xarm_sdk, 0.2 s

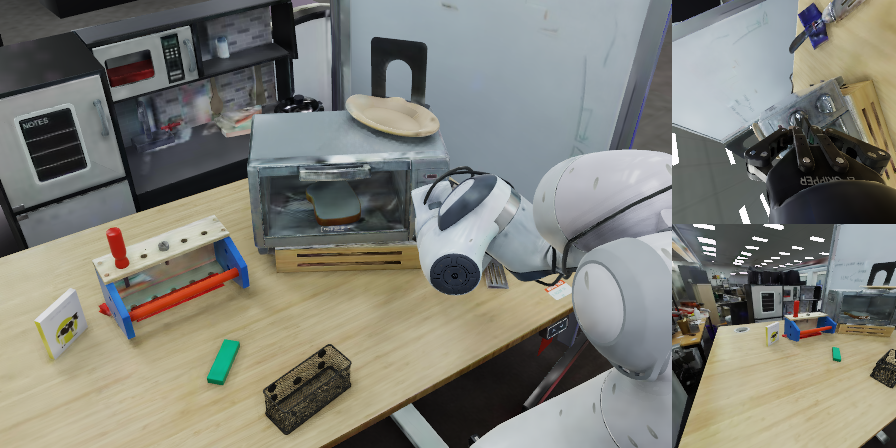R 466 -266 184, 69 -65 -32, 12 54 -83, 11. Camera -163 508 915, 59 -50 -63, -65 -76 0
arm.set_servo_cartesian([465.8, -265.6, 183.6, -111.2, 26.6, -143.3])
arm.set_gripper_position(109)

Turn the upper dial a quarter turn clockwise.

arm.set_servo_cartesian([468.6, -265.4, 183.6, -124.3, 55.1, -163.1])
arm.set_gripper_position(107)
